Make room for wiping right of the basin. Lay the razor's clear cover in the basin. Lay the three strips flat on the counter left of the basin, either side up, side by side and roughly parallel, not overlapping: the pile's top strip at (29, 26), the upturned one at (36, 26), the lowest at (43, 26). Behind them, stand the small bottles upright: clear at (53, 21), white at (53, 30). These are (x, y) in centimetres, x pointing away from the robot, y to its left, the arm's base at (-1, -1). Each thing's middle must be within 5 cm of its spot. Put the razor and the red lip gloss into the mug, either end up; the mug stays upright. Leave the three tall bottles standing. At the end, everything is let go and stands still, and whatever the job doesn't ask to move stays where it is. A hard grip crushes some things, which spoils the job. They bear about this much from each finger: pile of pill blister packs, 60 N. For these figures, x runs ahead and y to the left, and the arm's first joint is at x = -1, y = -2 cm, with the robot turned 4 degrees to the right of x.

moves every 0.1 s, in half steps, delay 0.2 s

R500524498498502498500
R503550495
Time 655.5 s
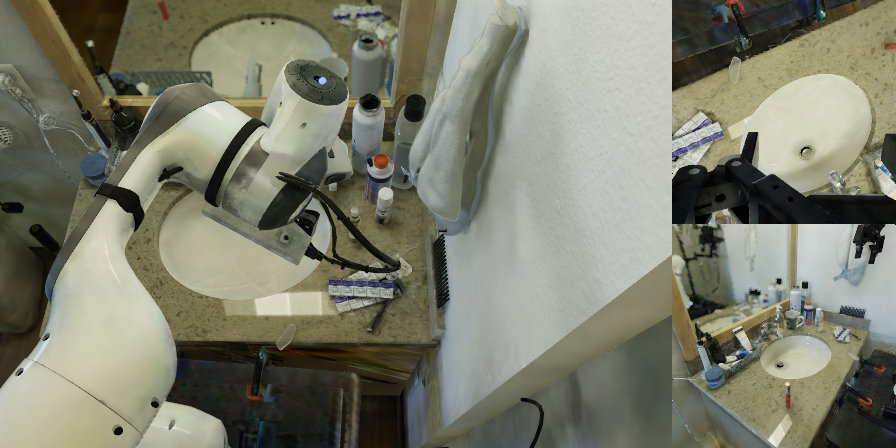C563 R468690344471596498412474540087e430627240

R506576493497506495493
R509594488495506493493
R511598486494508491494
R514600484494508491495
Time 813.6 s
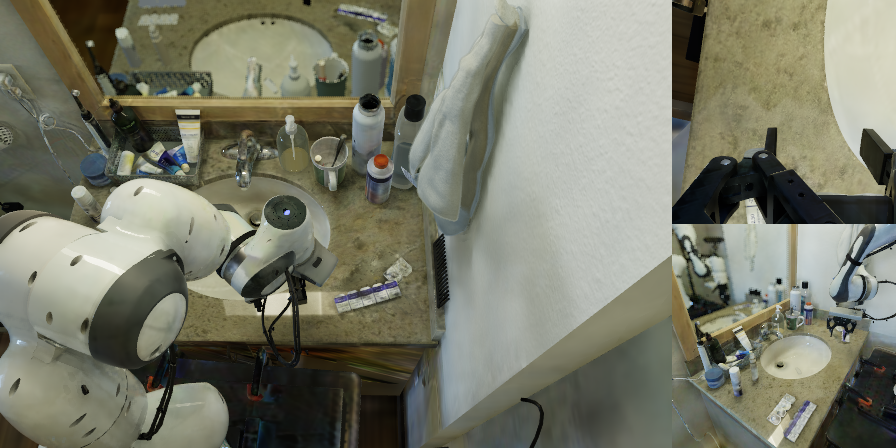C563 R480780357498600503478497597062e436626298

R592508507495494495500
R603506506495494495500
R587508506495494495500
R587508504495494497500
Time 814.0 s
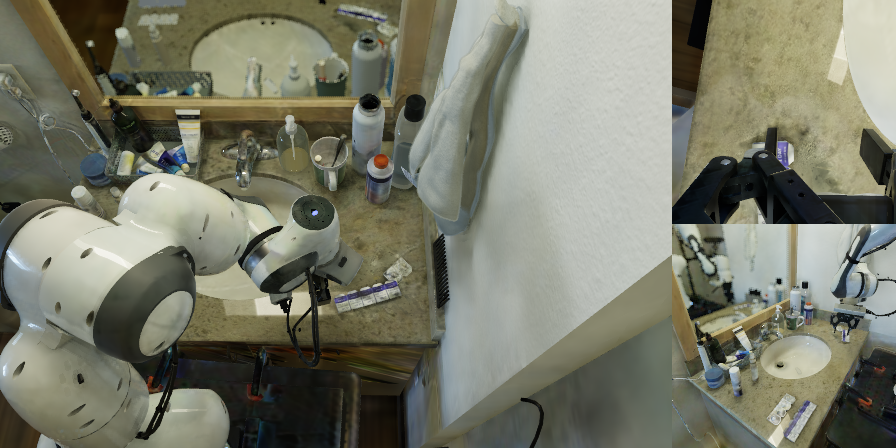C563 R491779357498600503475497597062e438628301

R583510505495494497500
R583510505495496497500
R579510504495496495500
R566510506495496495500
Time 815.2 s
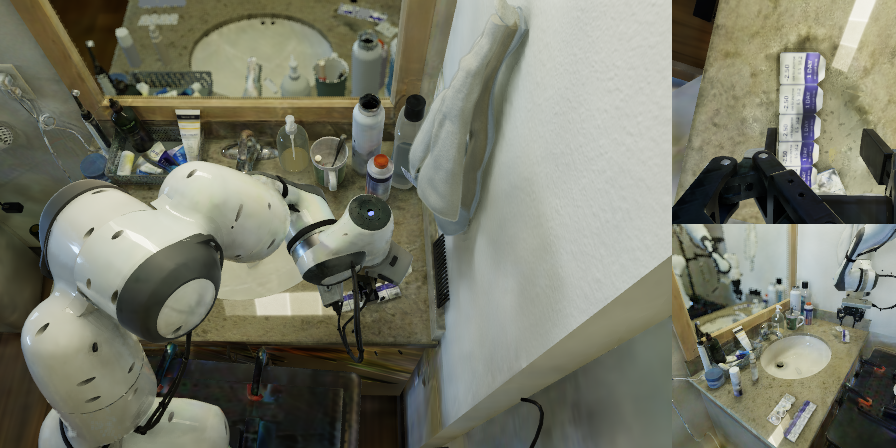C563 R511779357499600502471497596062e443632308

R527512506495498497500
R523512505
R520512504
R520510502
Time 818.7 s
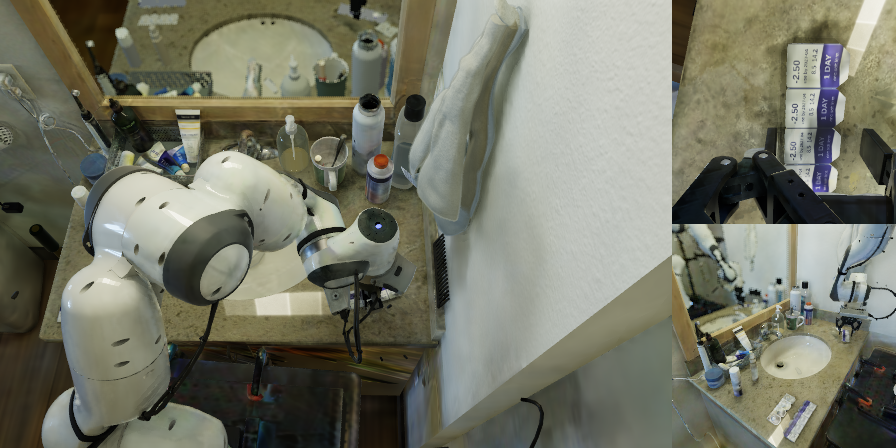C563 R513794357497600500471499596062e449641320

R516516501501500494500
R513516499
R509512498
R506506499
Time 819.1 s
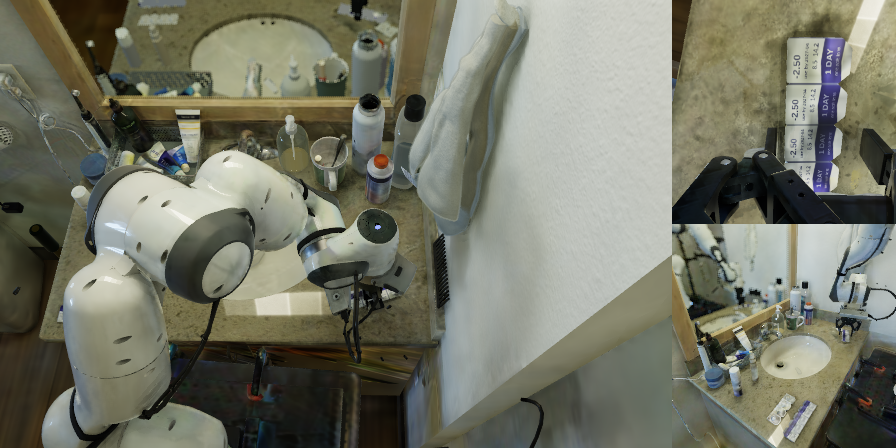C563 R515795357499600501471499596062e450642321

hold
hold
R498496502
R498496500
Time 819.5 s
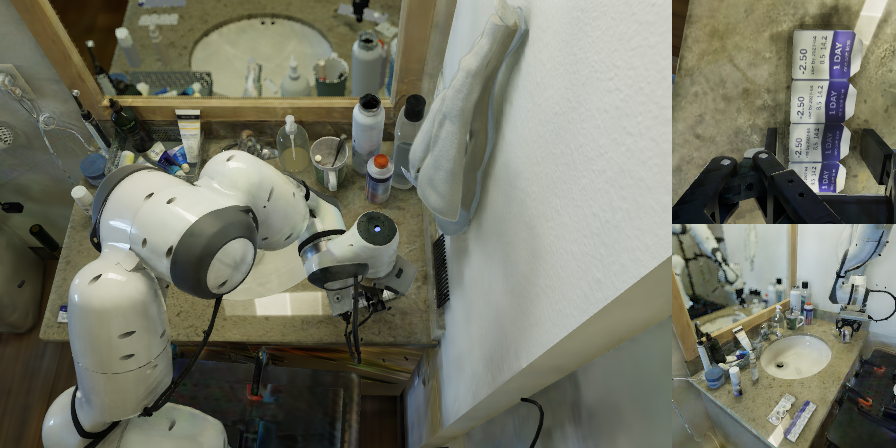C563 R516797357500600500471500596062e450643323

R496498499
R496498499
R496498499
R498496500
R498496500
R498496500
R498496500500500500460
R498496500500500500460
R498496500500500500460
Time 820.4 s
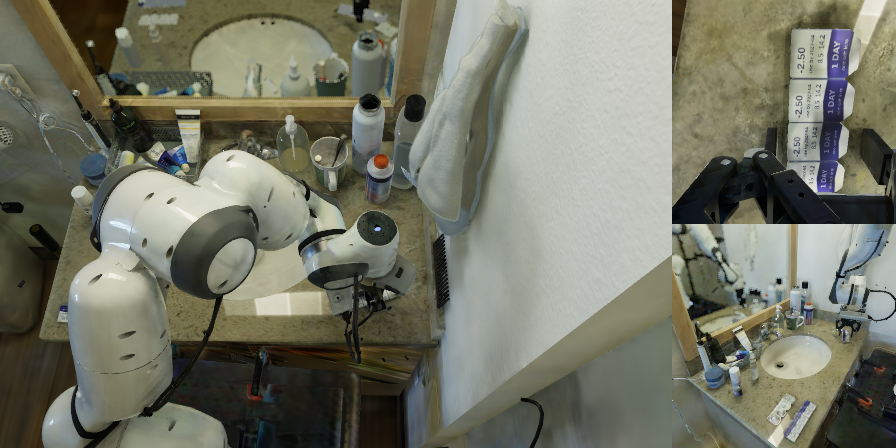C563 R516797357500600500471500596054e450643323

R498496500500500500460
R498498498500500500460
R497498497500500500460
R497498497500500500460
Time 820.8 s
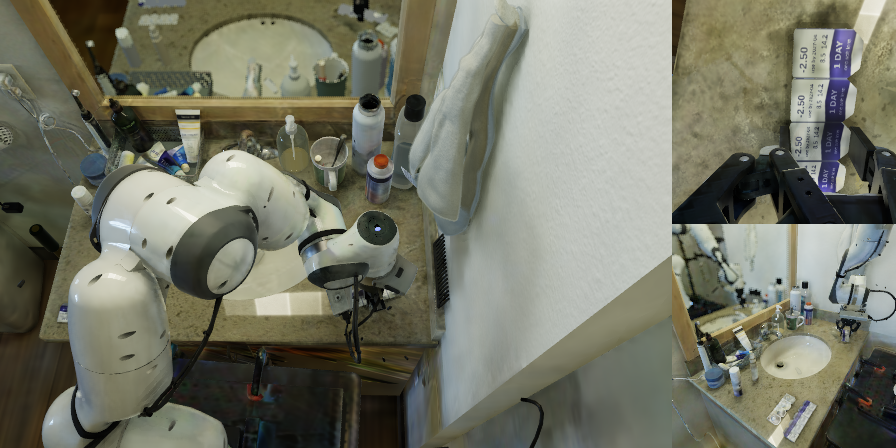C563 R516796357500600501471499596045e450643323

R497498497
R497498497
R497500497
hold
R498480498
R500460500
R500442500
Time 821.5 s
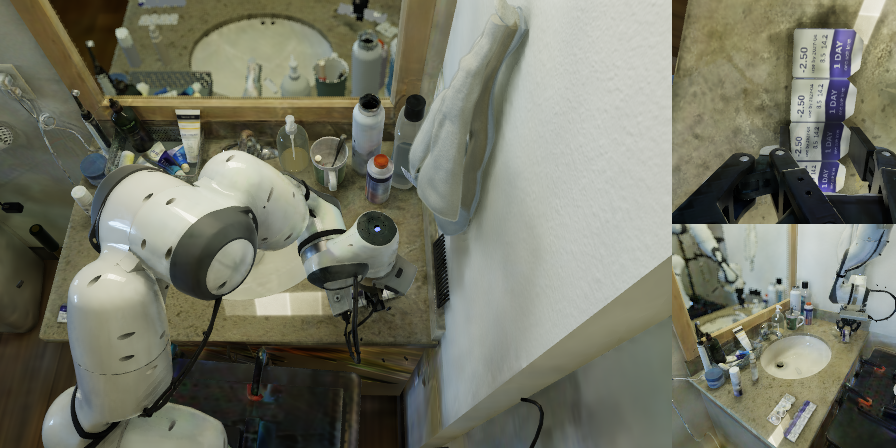C563 R515796357500600501471499596045e449642321

R497430497
R491446496
R487466495
R487486493495502503490
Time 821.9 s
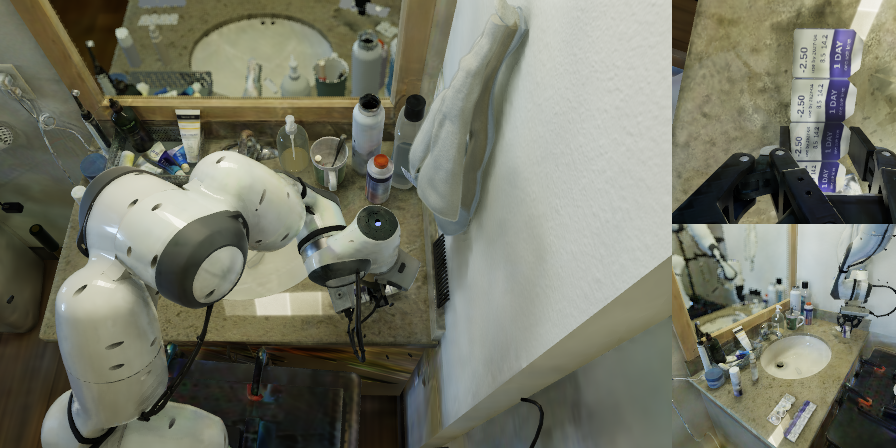C563 R517788358502600502470498595045e448639318

R491496492493502503490
R497500497496502501490
hold
hold
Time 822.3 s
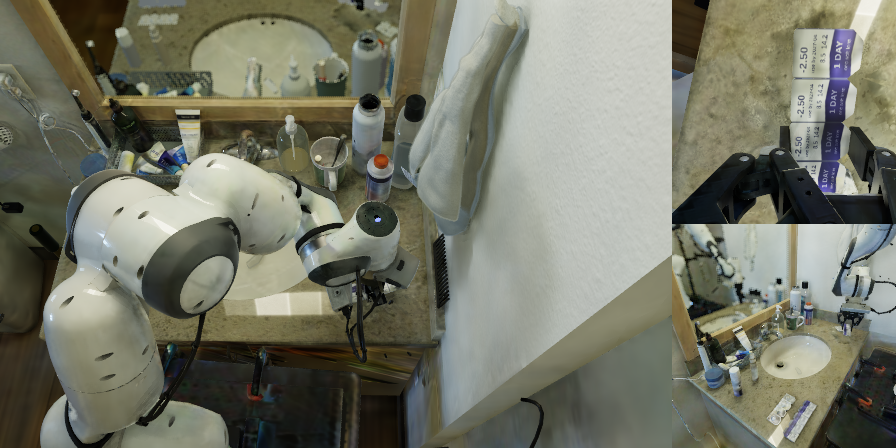C563 R515786357500600501470499595045e446637316

R504502501
R504502501
R504502501
R503502503
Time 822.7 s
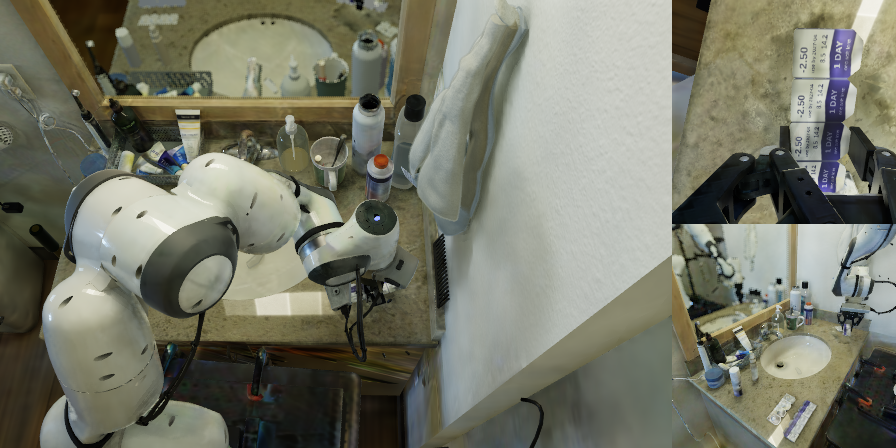C563 R515786357500600501471499596045e445637316

R503502503
R503502503
R503502503
R477502512500502500490
R451502520
R423502527500504500490
R404502529500506500490
R398500527
R423494518
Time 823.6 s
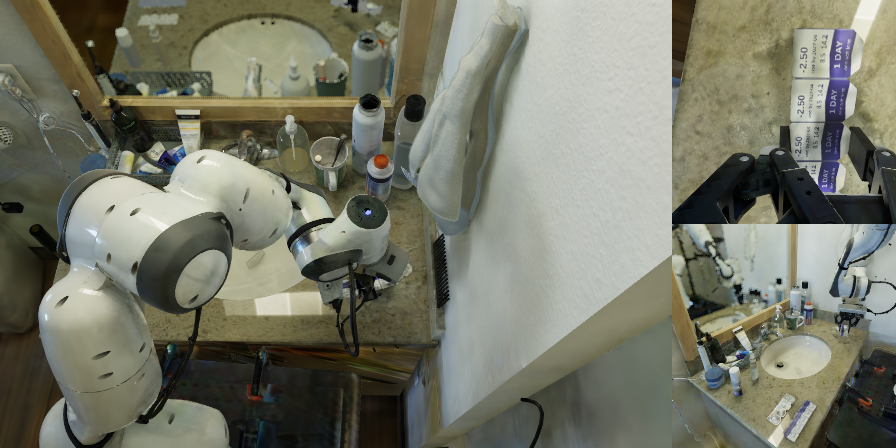C563 R505787361499600499473501596045e442636316

R425492515503504497490
R423490514503506497490
R415490517505506497490
R428488513505506497490
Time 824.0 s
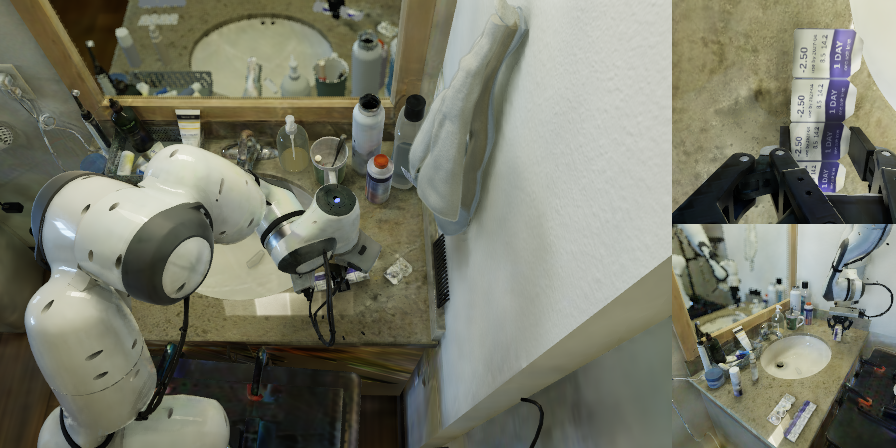C563 R493788365499600498474502597045e437635316

R425490515504506499490
R423490516504506499490
R416490519505506497490
R429490516505504497490
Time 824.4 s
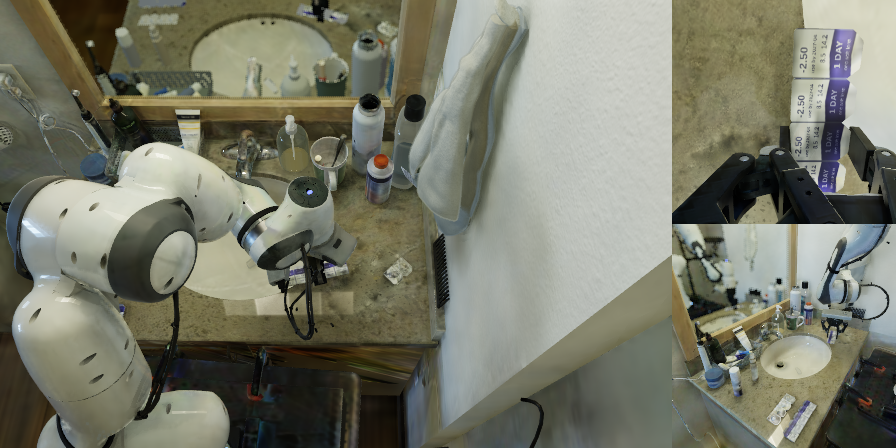C563 R483788369499600498477502597045e433634315

R425492517505504497490
R423492516504506499490
R416492521504506499490
R429492516504506499490
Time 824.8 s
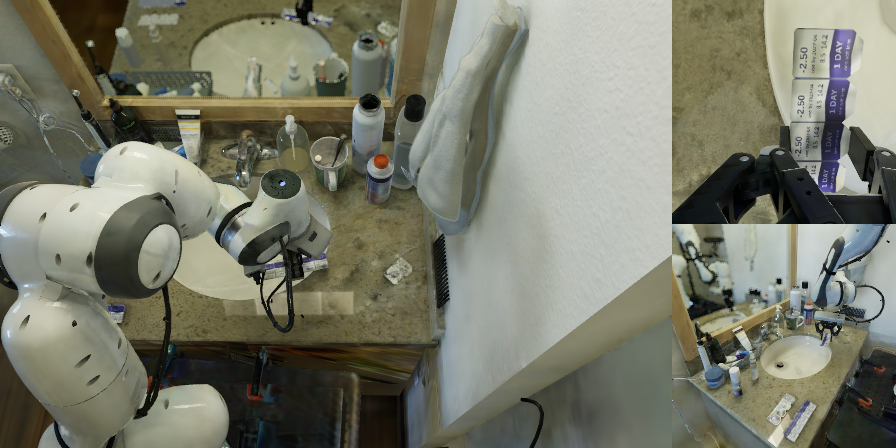C563 R471788372499600498479502598045e428634314

R425492517506506499490
R421494516506506499490
R412494518506506499490
R426494513504504499490
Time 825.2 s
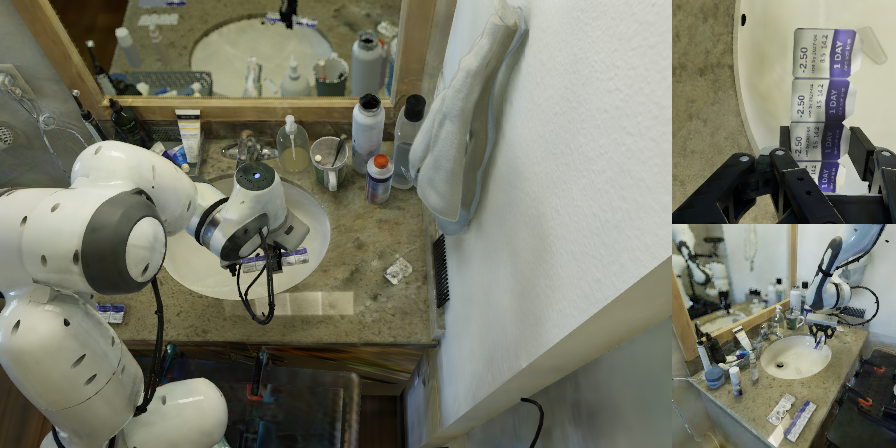C563 R460788376500600498481502598045e424634314

R422494512504504499490
R420494512504506499490
R412494512504506499490
R427494509506504499490
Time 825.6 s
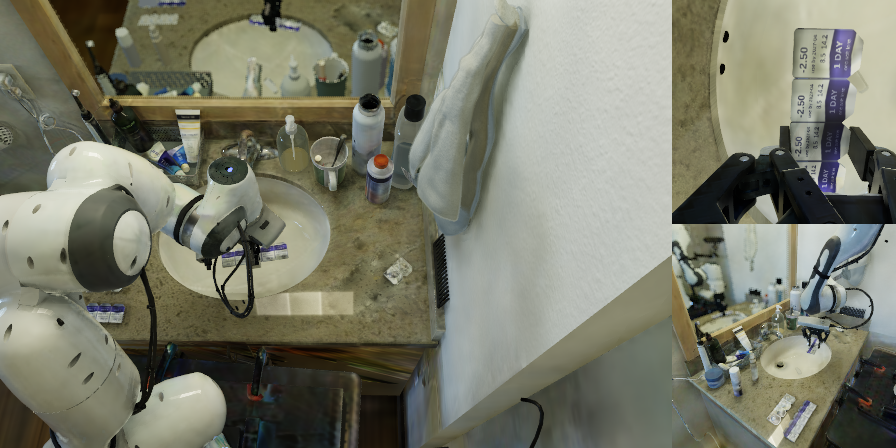C563 R447788379500600498484502599045e419634313

R423494508506504499490
R421494508506506499490
R412494508504506499490
R425494507504504501490
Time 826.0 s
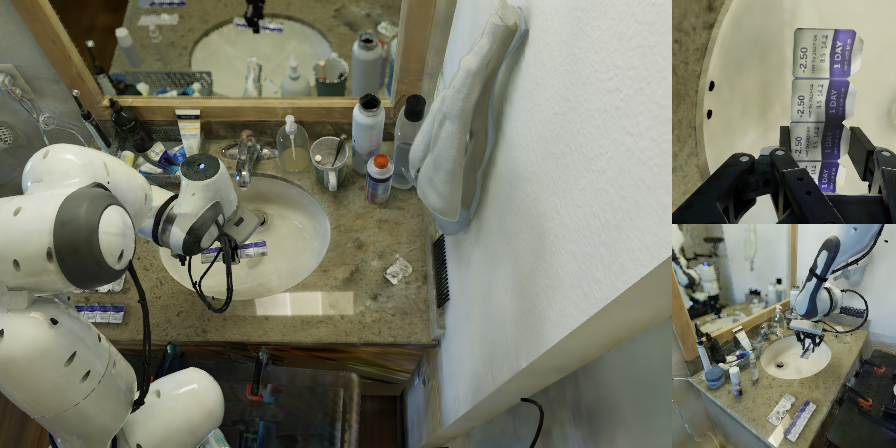C563 R436788381500600498486502599045e415634312

R421494506504504501490
R419494505504506501490
R410494508504506501490
R425494507504506501490
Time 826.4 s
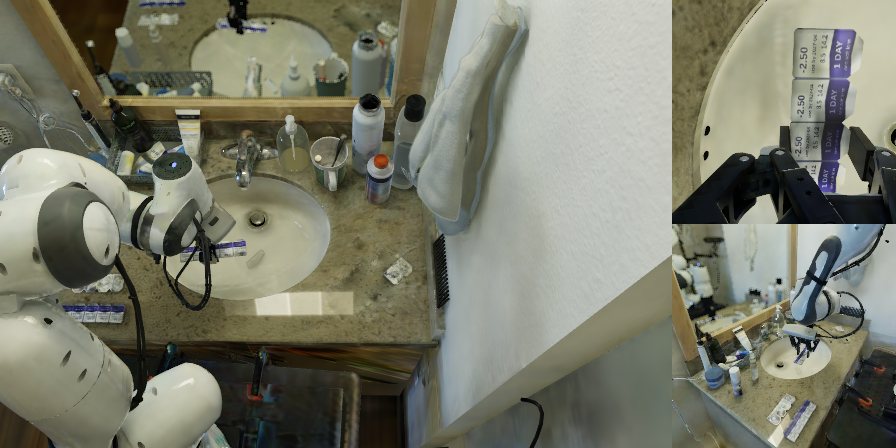C563 R424788381501600498488502599045e411634310

R421496506504506501490
R419498505504506501490
R411498506502506500490
R425500505
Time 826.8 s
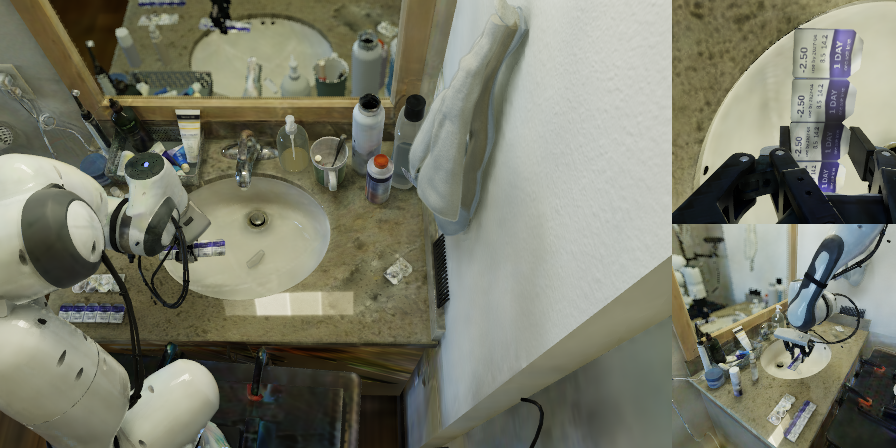C563 R412787381500600499490501600045e407634308

R423502504
R420504503500504500490
R411506504500506498490
R426508503
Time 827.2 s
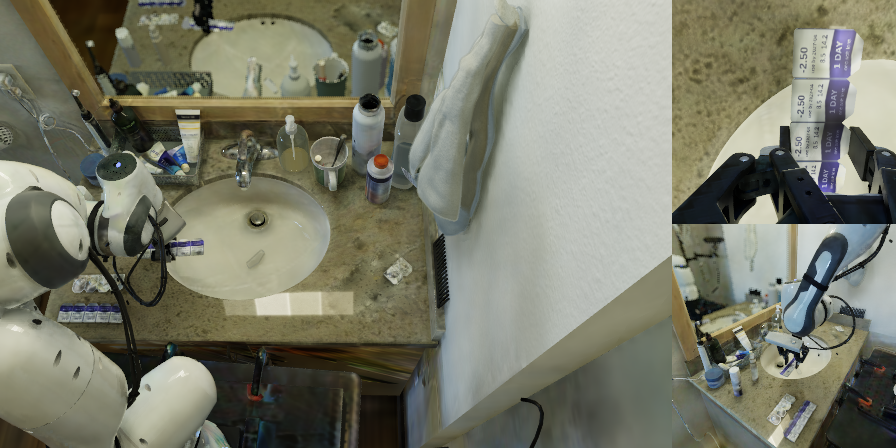C563 R398786382499600500493500600045e403634306

R424510502498506498490
R422512504498506498490
R413510506498506500490
R427510507
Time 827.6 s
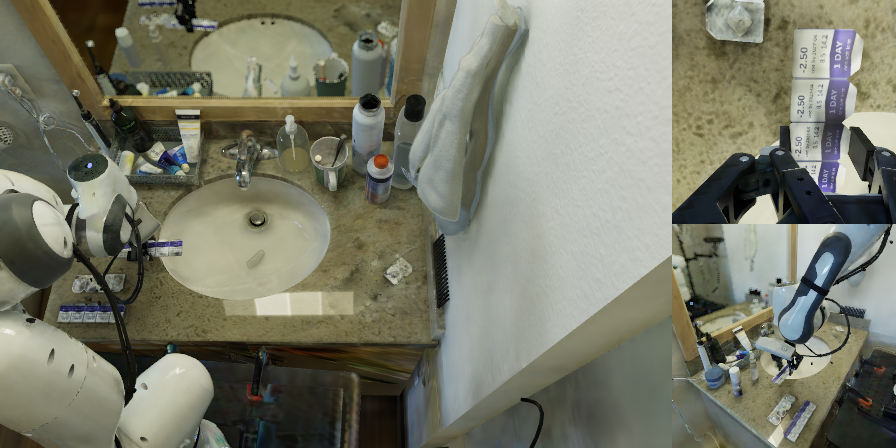C563 R388786381500600500495500600045e399635305

R423512506500504498490
R419512505500506498490
R413512504498506498490
R426512503
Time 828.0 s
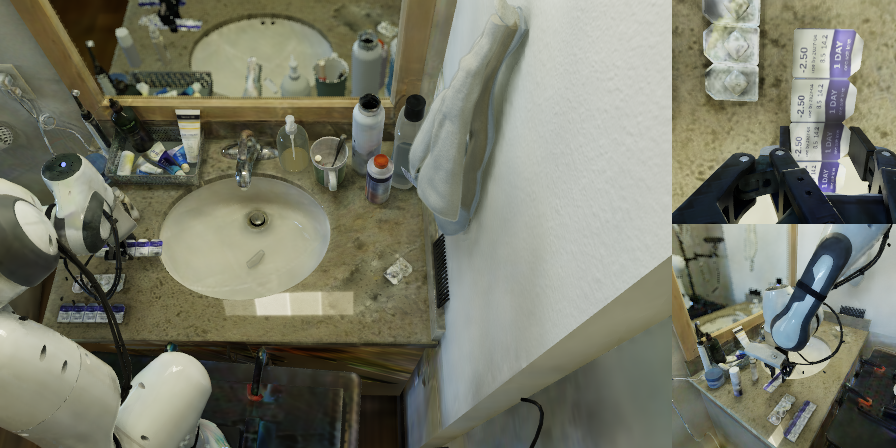C563 R376786382500600501497499600045e395637304

R438520505
R450526506498504498490
R458528505
R464526505
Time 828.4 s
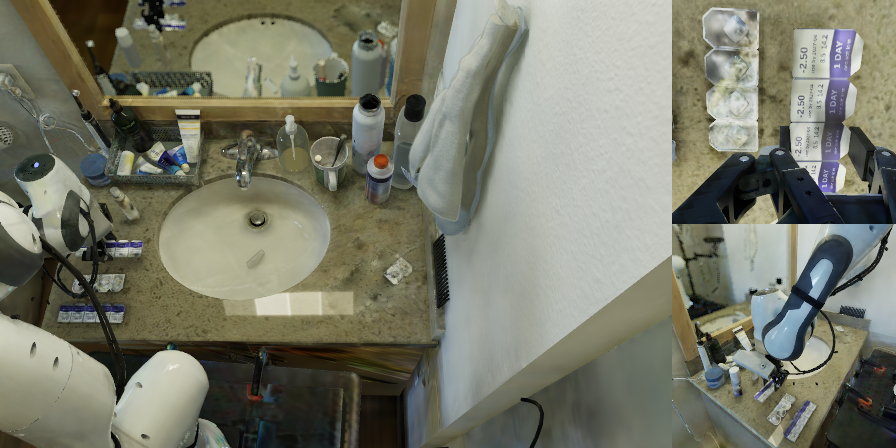C563 R365787381500600500498500600045e390639304

R475528503
R481530502
R487530501
R489530502
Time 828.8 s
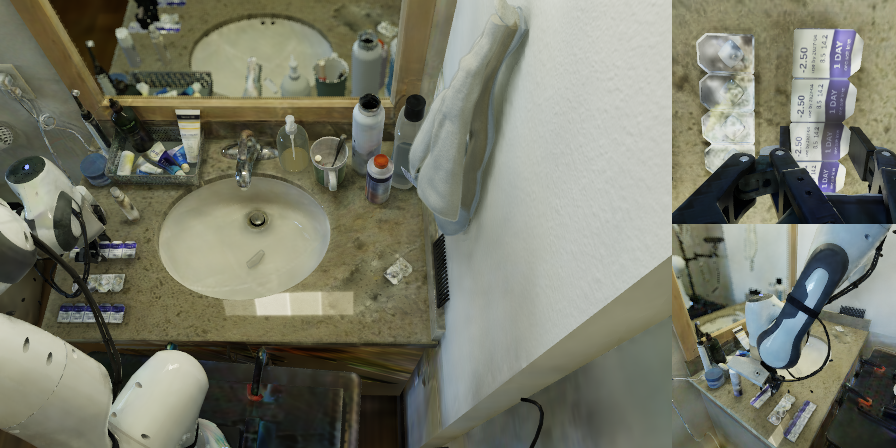C563 R362790382501600500499500600045e387641305

R489530504
R487532503501504504490
R487526505501504506490
R488520508501504506490
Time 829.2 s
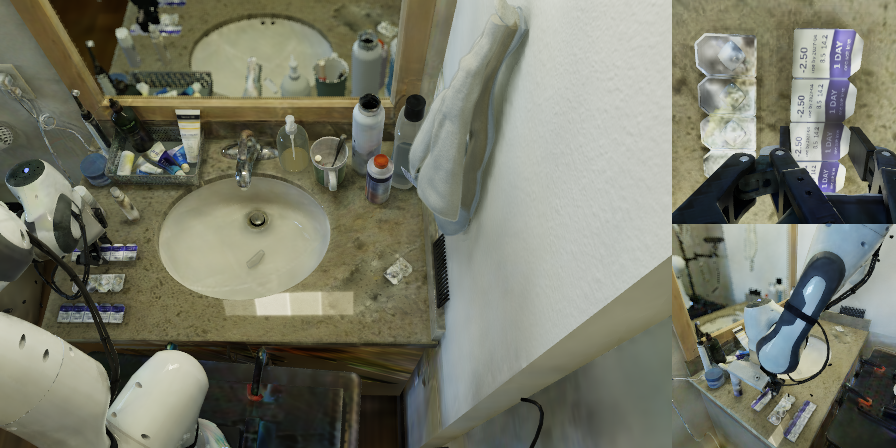C563 R362793381503600499498501600045e385643306

R490516508503502505490
R490512510503502505490
R490510508
R490510508
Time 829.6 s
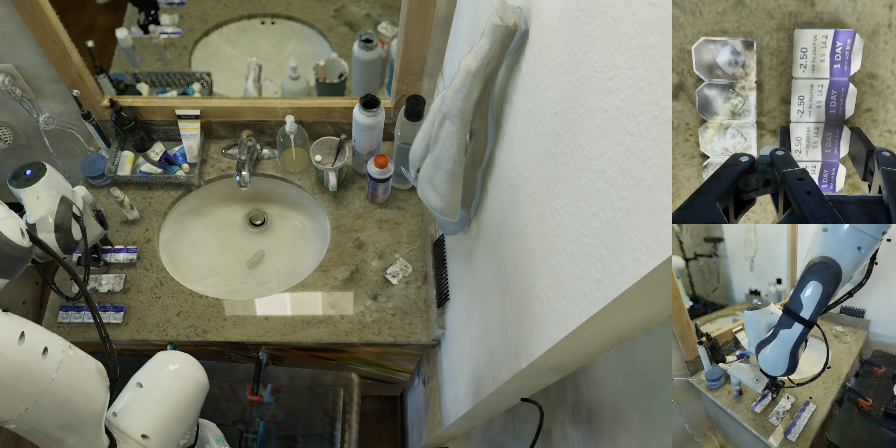C563 R362794381502600499499501600045e385644307

R492510507
R495508505
R499506504
R500502502
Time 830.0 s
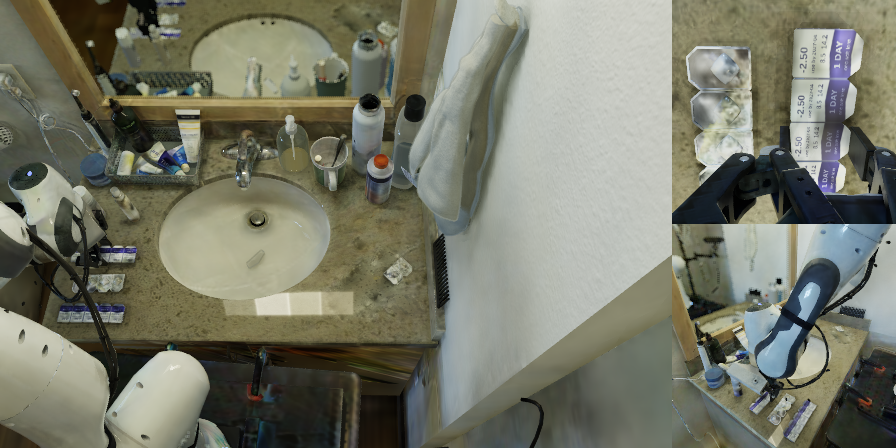C563 R361795382501600500501500600045e384645307

hold
hold
hold
hold
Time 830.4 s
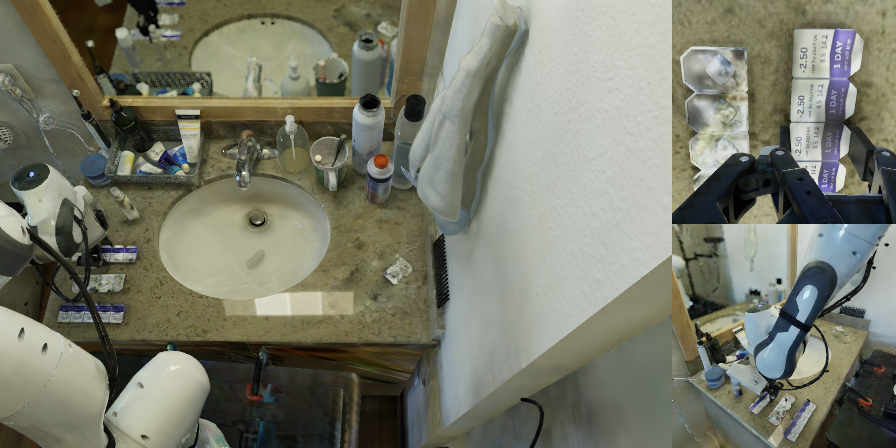C563 R361796382500600500500500600045e384645308

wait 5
R500496498500500500514
R500496498500500500513
R500494498500500500513
R500494498500500500507
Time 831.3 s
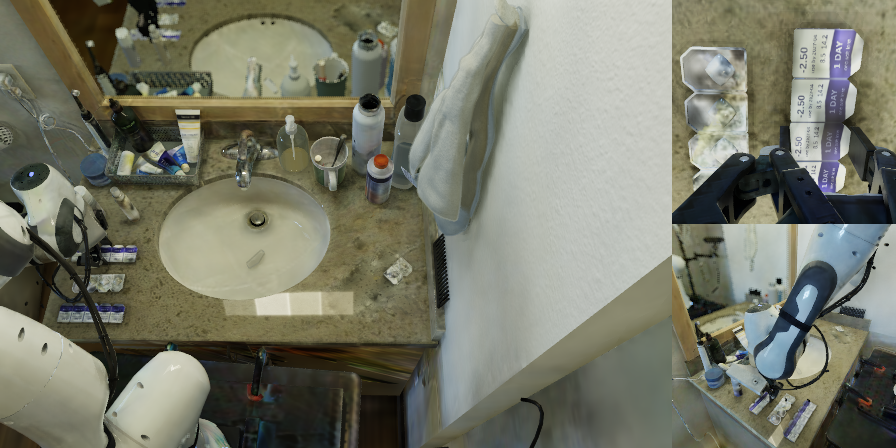C563 R361796382500600501500499600050e384645308

R500466498
R500440498
R501398496
R504364489
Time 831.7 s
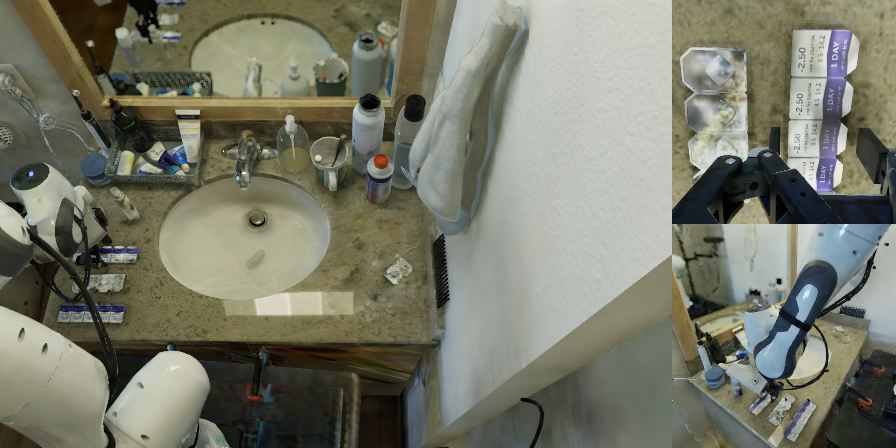C563 R360794383500600501500499600057e386643306

R506362481
R510372473494504499500
R515416468494504499500
R519454469495504497500
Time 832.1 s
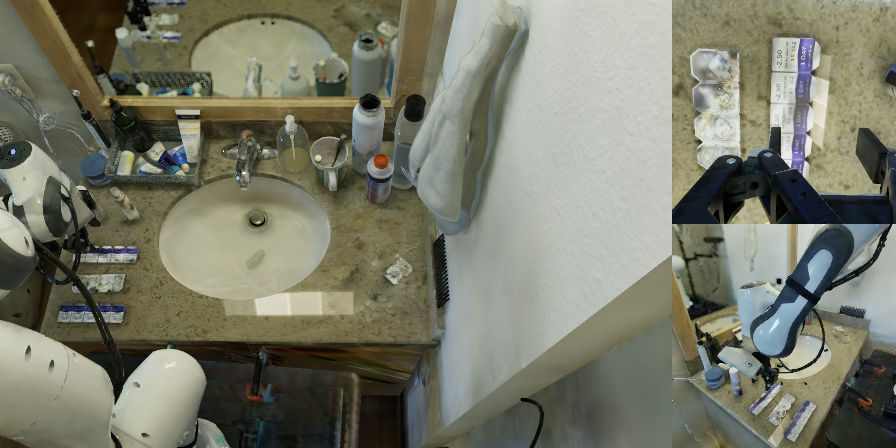C563 R358774386498600502498498600057e392636300

R520484472497504495500
R517498477497504493500
R514500481497504493500
R514498484499504494500
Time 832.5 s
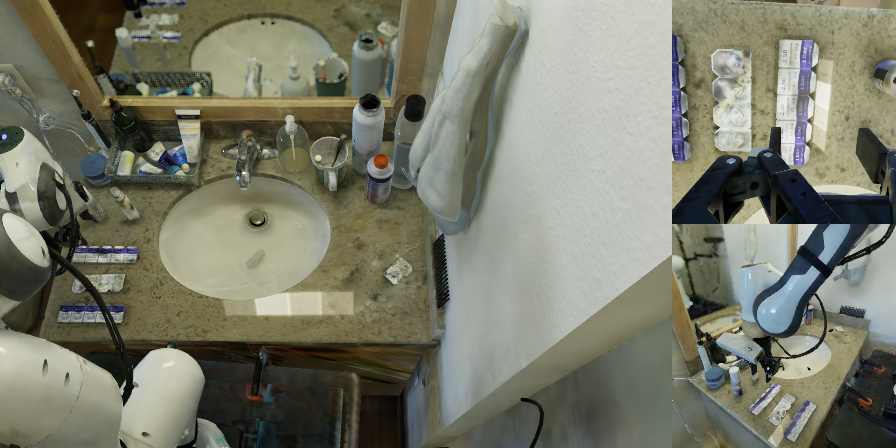C563 R359770384497600501498499600057e397633298

R511496486499504496500
R508494490
R503494495
R502494498
